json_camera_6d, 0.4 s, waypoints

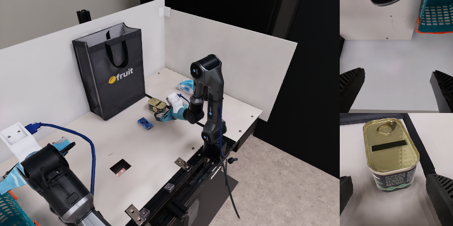R -30 -10 1184, -59 -9 80, 75 -43 51, 84. L -349 131 584, -56 16 81, -66 50 -55, 96. Camera 804, 0 -75 -66
{"right": {"position": [-0.030, -0.010, 1.184], "rotation": [-0.301, -0.897, -0.323, 0.746, -0.433, 0.506], "gripper": 0.084}, "left": {"position": [-0.349, 0.131, 0.584], "rotation": [0.497, 0.849, 0.179, -0.664, 0.504, -0.552], "gripper": 0.096}}

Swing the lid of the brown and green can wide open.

{"right": {"position": [-0.044, -0.033, 1.200], "rotation": [-0.323, -0.843, -0.430, 0.581, -0.535, 0.613], "gripper": 0.084}, "left": {"position": [-0.349, 0.131, 0.584], "rotation": [0.497, 0.849, 0.179, -0.664, 0.504, -0.552], "gripper": 0.096}}
